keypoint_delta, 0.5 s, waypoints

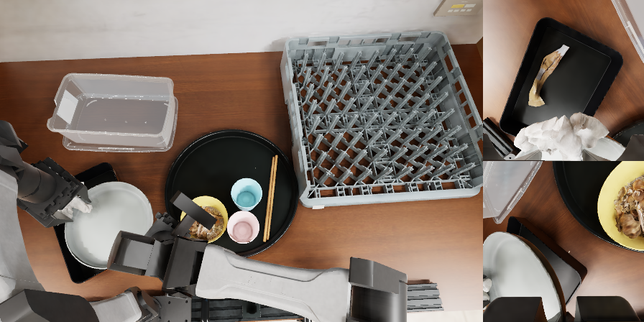R -212 647 54, -43 81 40, 69 58 -44, 5. L -347 619 132, -11 99 7, 59 1 81, 48. Camera 794, 0 93 36, 100 0 0

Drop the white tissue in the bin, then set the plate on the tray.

R500500500503503498497497502 L466472521508500503501501497
